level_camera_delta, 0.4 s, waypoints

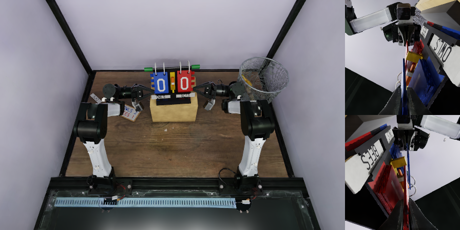R 102 712 574, -100 -6 3, 1 -62 -79, 4. L -106 714 561, 100 -2 2, 0 62 78, 5. Camera 959, -1 86 52, 100 1 0

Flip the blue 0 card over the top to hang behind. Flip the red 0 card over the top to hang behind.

R500460465458494499497 L500460470460500496497
